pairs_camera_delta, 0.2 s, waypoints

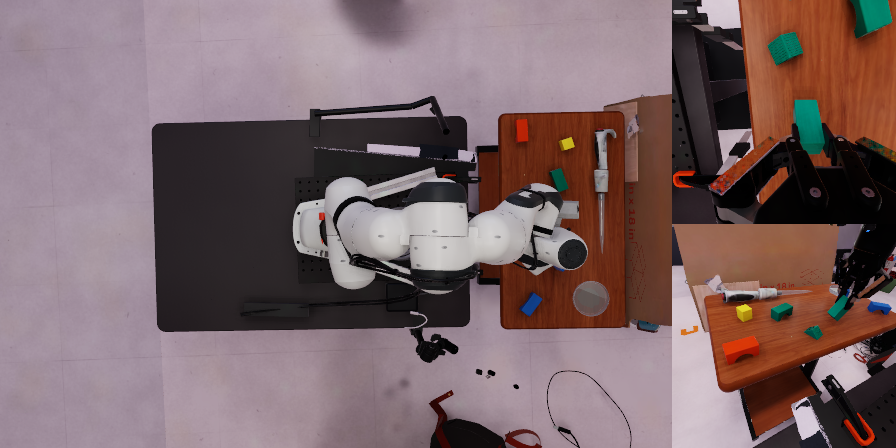R 536 23 1943, 3 -13 99, 100 3 -3, 29. Camera 2018, -3 3 -100

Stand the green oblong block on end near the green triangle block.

position x=-11 y=-4 z=-3 rotation rx=-9.5 ry=+0.6 rz=-9.8 grip=-28
